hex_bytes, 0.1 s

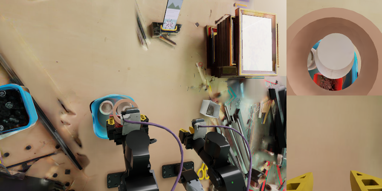R 344 569 -162, -3 92 40, 100 -1 10, 38. L 52 495 -85, -7 81 58, 100 2 9, 87. Camera 723, 23 97 0, 97 -23 0

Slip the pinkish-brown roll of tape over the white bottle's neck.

80080080080080080098F7F08008158008008007F7
